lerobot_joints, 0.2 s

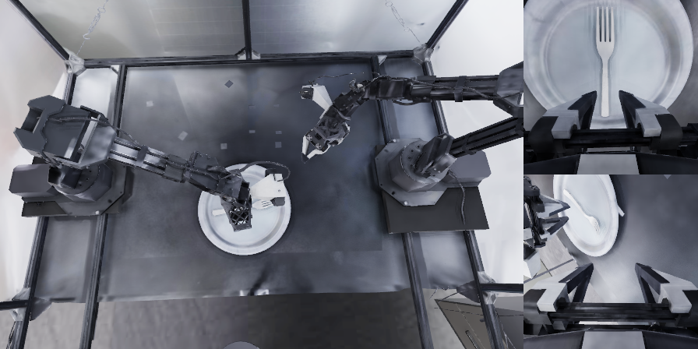R joints -29 -14 49 49 50 -9, 23 -159 127, -41 48 -78, 51 -59 -63, 59. L joints -14 24 4 2 63 -24, -93 34 56, 3 0 -100, -98 -18 -3, 31. Camera -272 -24 870, 31 -1 -95, -3 -100 0
{"right_j1.pos": -28.7, "right_j2.pos": -14.3, "right_j3.pos": 48.6, "right_j4.pos": 49.4, "right_j5.pos": 50.1, "right_j6.pos": -9.2, "right_grip.pos": 99, "left_j1.pos": -14.1, "left_j2.pos": 23.9, "left_j3.pos": 4.0, "left_j4.pos": 2.4, "left_j5.pos": 62.6, "left_j6.pos": -24.4, "left_grip.pos": 53}

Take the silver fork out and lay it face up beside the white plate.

{"right_j1.pos": -29.4, "right_j2.pos": -14.5, "right_j3.pos": 48.7, "right_j4.pos": 49.5, "right_j5.pos": 50.3, "right_j6.pos": -9.1, "right_grip.pos": 99, "left_j1.pos": -12.8, "left_j2.pos": 24.8, "left_j3.pos": 2.7, "left_j4.pos": 0.6, "left_j5.pos": 61.7, "left_j6.pos": -24.2, "left_grip.pos": 54}
